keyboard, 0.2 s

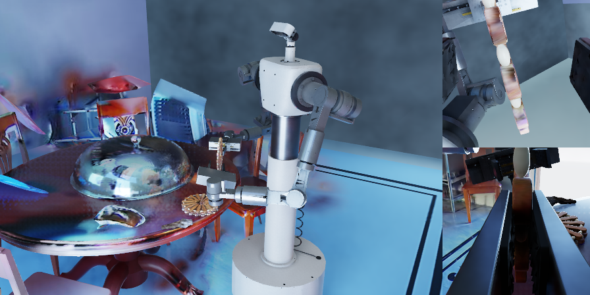R 3 724 1907, -13 0 -99, -99 -1 13, 6. L -22 721 1737, 0 -6 100, -97 -23 -2, 56. Camera 882, 0 34 94, 100 0 0

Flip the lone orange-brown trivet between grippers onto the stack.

R> x6 L> d3 r5 w8 k2 e4 l6
